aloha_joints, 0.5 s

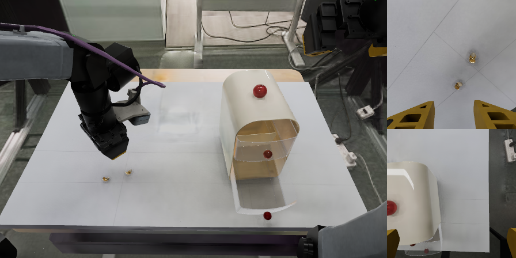R joints -12 77 99 -83 -7 -11, 280 -307 326, 49 2 -87, 3 -100 -1, 93. L joints -31 95 67 -60 -3 16, 257 124 94, 6 3 -100, -74 -67 -7, 31. Camera -122 -63 566, 68 1 -74, 1 -100 0
[-0.546, 1.655, 1.167, -1.046, -0.058, 0.288, 0.33, -0.203, 1.349, 1.723, -1.444, -0.121, -0.196, 1.00]

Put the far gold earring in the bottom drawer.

[-0.588, 1.733, 1.167, -1.014, -0.015, 0.340, 0.32, -0.203, 1.349, 1.723, -1.444, -0.121, -0.196, 1.00]
